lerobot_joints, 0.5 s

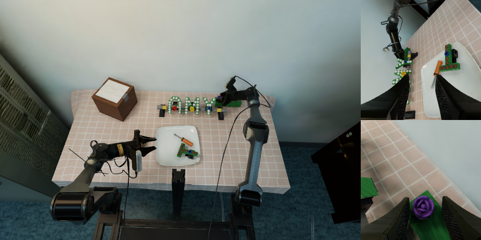R joints -9 150 -130 50 60 -86, 598 -250 61, 44 60 -67, 82 -57 3, 43. L joints 3 63 -22 92 -64 -4, 205 109 208, 38 -87 -32, -64 0 -77, 34. Camera -190 -1 1019, 54 -1 -84, 1 -100 2
{"right_j1.pos": -9.4, "right_j2.pos": 149.8, "right_j3.pos": -129.9, "right_j4.pos": 50.3, "right_j5.pos": 60.4, "right_j6.pos": -86.0, "right_grip.pos": 43, "left_j1.pos": 2.6, "left_j2.pos": 62.7, "left_j3.pos": -22.0, "left_j4.pos": 92.2, "left_j5.pos": -63.6, "left_j6.pos": -4.4, "left_grip.pos": 34}

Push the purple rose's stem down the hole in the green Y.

{"right_j1.pos": -9.7, "right_j2.pos": 150.0, "right_j3.pos": -130.0, "right_j4.pos": 50.8, "right_j5.pos": 61.2, "right_j6.pos": -86.3, "right_grip.pos": 44, "left_j1.pos": 2.6, "left_j2.pos": 62.7, "left_j3.pos": -22.0, "left_j4.pos": 92.2, "left_j5.pos": -63.6, "left_j6.pos": -4.4, "left_grip.pos": 35}
